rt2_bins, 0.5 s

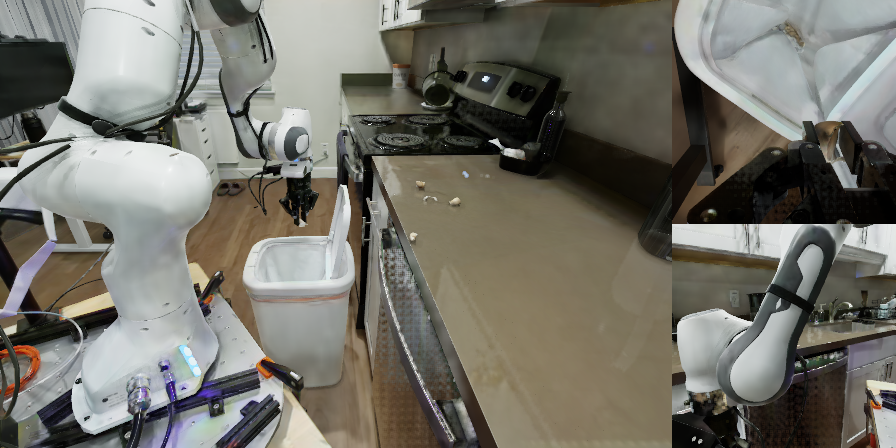R 464 302 -152, -4 -2 -100, 100 0 -4, 23. Camera -27 -492 350, 55 68 -49, 78 -63 0

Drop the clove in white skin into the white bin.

0 124 143 84 128 128 129 255
